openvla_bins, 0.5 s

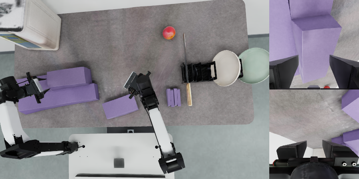R -4 -54 909, -38 -44 81, -60 79 14, 41. L -501 -29 946, 41 -30 86, -22 -95 -23, 54. Camera 1059, -10 -7 -99

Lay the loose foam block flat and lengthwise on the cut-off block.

94 120 132 133 126 91 126 92 113 142 139 128 132 149
